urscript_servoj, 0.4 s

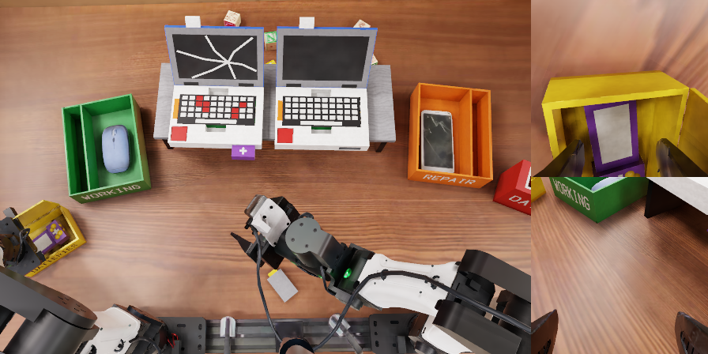R joints 58 88 21 40 2 1, 204 70 95, 50 74 -45, 83 -56 -1, 73. L joints 59 89 46 -32 4 -67, 167 500 50, 21 19 -96, 80 54 28, 48. Camera 24 27 902, 31 1 -95, -2 -100 -2
servoj([1.0168, 1.5396, 0.3657, 0.6970, 0.0350, 0.0197]) # right
rq_move(58) # right
servoj([1.0218, 1.5472, 0.8020, -0.5589, 0.0671, -1.1675]) # left
rq_move(126) # left

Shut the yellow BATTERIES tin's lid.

servoj([0.8415, 1.5070, 0.6478, 0.3003, -0.2193, -0.1675]) # right
servoj([1.0351, 1.4425, 0.8557, -0.7201, 0.0681, -1.1536]) # left
rq_move(127) # left
